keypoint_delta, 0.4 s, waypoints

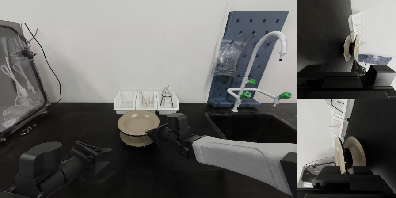R -2 390 436, -45 40 80, 26 91 -32, 5. L -143 379 294, 36 38 85, 21 -92 32, 48. Camera 512, 0 44 90, 100 -1 0

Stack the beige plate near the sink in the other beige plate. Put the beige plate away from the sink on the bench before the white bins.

R502514501502504500499495503 L500500500499504498501496502
